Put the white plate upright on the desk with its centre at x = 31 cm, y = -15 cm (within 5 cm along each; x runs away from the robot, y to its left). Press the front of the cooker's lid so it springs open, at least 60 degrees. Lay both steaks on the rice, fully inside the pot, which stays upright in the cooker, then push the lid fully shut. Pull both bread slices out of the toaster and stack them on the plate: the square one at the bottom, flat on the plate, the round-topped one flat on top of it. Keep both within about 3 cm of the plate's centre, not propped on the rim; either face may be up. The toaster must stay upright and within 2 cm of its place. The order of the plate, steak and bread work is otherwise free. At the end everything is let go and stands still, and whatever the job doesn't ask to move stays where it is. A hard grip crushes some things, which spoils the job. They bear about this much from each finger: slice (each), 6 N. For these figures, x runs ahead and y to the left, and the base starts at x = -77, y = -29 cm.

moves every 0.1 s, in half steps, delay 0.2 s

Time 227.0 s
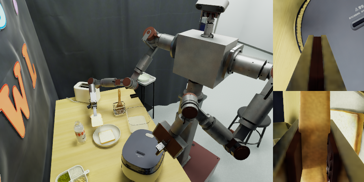C534 R426718478524548416480587544013e486669523 L528682374465594503440476576000e618661366 E500539

R560516458488494492500e523498473
R533508477494496494500e511498486
R514502491e504500496
hold
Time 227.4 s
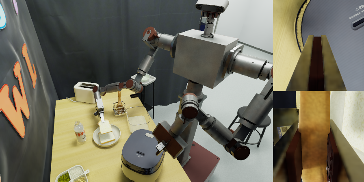C534 R441723467531538413484592535013e492669516 L528682374465594503440476576000e618661366 E500539

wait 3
R499512499
R499524499
R500528500
R500528500
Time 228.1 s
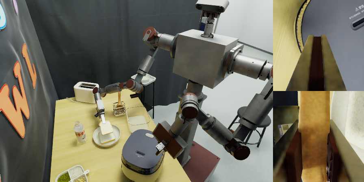C534 R442724466533537413484593534013e492669515 L528682374465594503440476576000e618661366 E500539

R499518501
R499518501
R500524500
R501518501
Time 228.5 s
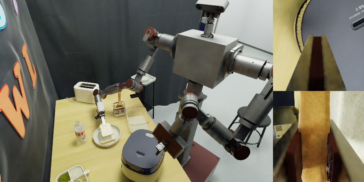C534 R442729466533537413484593534013e491670518 L528682374465594503440476576000e618661366 E500539

R499514501499502501500
R500518500
R500518500
R499514501
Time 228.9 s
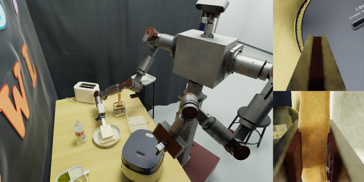C534 R442733466532537413484593534013e491671520 L528682374465594503440476576000e618661366 E500539

R499508501500500500538
R500502500500500500538
R500500500500500500519
hold
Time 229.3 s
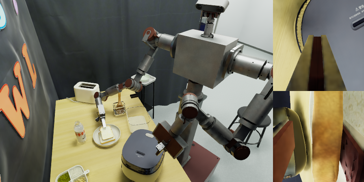C534 R442735466532537412484593533041e490671522 L528682374465594503440476576000e618661366 E500539

hold
hold
R497496509
R493492519
R492492523
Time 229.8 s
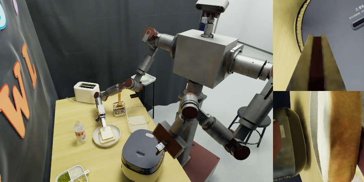C534 R442735466532537412484593533050e490671522 L528682374465594503440476576000e618661366 E500539

R492492523
R495494514
R496494513
R495492514
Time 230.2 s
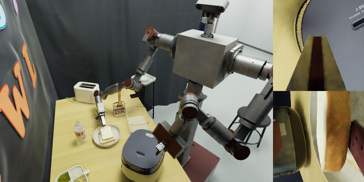C534 R440734470532537413484593533050e489671523 L528682374465594503440476576000e618661366 E500539

R495492514
R496486513
R496478510
R497474506
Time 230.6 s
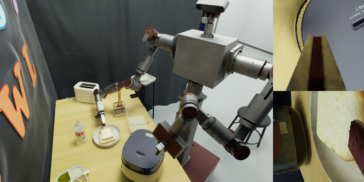C534 R440732473532537413484593533050e488671524 L528682374465594503440476576000e618661366 E500539

R500474503
R499476501
R499476501
R499486501
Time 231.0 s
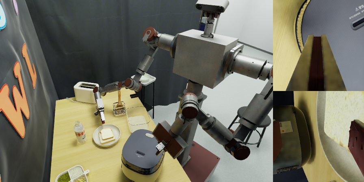C534 R439727475531537413484593534050e489671522 L528682374465594503440476576000e618661366 E500539

R500496500
hold
hold
R496496496508496500500e494494492
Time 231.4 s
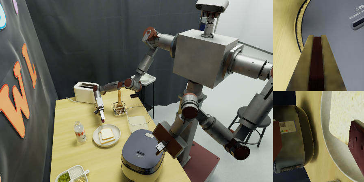C534 R439725475531537413484593533050e489670521 L528682374465594503440476576000e618661366 E500539

R480484486527490504500e487476471
R454464484550488512500e479458447
R430438489564492520500e478444433
R415416499564500525500e478440433
R417410506553508528500e483446445
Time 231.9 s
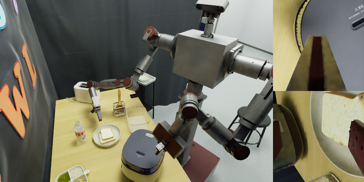C534 R432719474534560428478580556050e486664514 L528682374465594503440476576000e618661366 E500539

R444432504533508520500e492464465
R479472502512502508500e497486486
R496496502
hold
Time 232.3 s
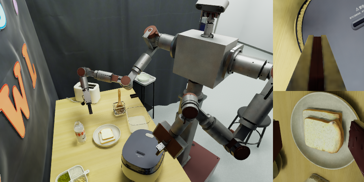C534 R418704474520584450469553579050e483655504 L529682374465594502440476576000e618661366 E500539

hold
hold
hold
hold
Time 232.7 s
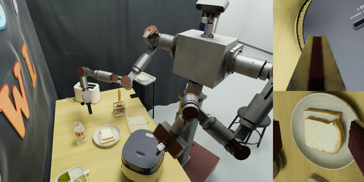C534 R418704473520585451469553579050e483654504 L529682374465594502439476576000e618661366 E500539

hold
hold
hold
hold
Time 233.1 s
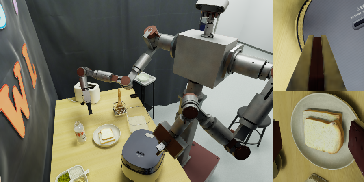C534 R418704473520585451469553579050e483654504 L529682374465594502439476576000e618661366 E500539

hold
hold
hold
hold
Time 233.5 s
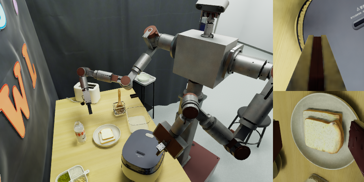C534 R418704473520585451469553579050e483654504 L529682374465594502439476576000e618661366 E500539

done
